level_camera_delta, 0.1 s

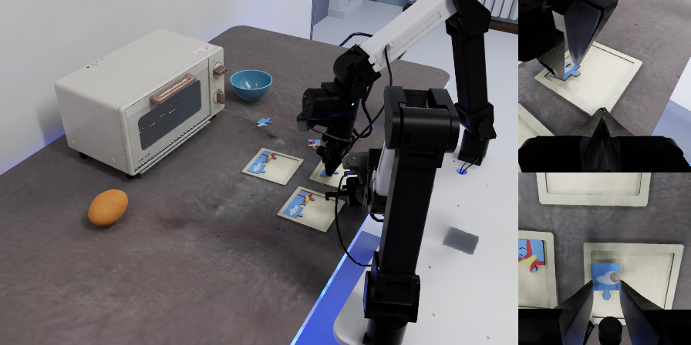R 168 727 971, -10 100 -1, 43 5 90, 28. L 216 743 917, -10 57 82, 99 -1 13, 0. Camera 758, 0 61 80, 100 0 0

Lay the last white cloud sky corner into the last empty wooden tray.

R495497502502501502490 L500500500500500500501
